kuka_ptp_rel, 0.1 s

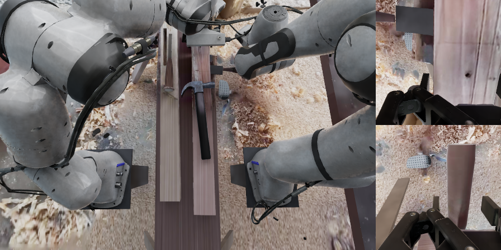R joints -6 11 14 -152 -9 162 -68, 412 -257 25, -1 0 -100, -99 12 1, 62. L joints -39 30 1 -108 -1 137 -39, 500 -60 77, -1 1 -100, 0 100 1, 89. Camera -11 -13 888, 21 1 -98, -1 -100 -1

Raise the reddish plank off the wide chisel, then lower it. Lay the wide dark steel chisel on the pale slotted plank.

R: PTP_REL {A1 0.18, A2 0.06, A3 -0.20, A4 0.01, A5 0.07, A6 0.07, A7 -0.09}
R: GRIP(62.8)
